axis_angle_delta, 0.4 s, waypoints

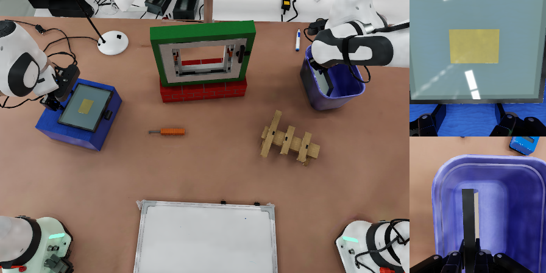R 607 -446 130, 5 -20 -98, 17 -96 20, 15. L 468 508 113, 0 4 -100, -97 24 1, 70. Camera 0 2 927, 38 0 -93, 1 -100 1

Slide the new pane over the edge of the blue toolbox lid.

right position: 0.0 0.0 0.0; rotation: -0.80 0.09 -0.59 0.3; gripper: 0.0
left position: -2.0 -3.0 0.6; rotation: -0.99 0.13 -0.08 2.5; gripper: 7.0
